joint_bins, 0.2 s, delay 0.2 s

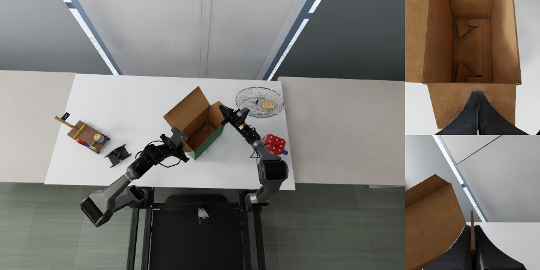R joints 8 106 -51 -45 -64 54, 447 -111 252, 70 71 7, 66 -61 -44, 2. L joints -44 70 -63 -2 54 -2, 235 79 256, 40 -37 -83, -68 -73 0, 0. Camera 0 0 1108, 32 -2 -95, 3 -100 3

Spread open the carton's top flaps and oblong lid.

128 128 128 128 128 128 0 128 125 131 128 128 128 0
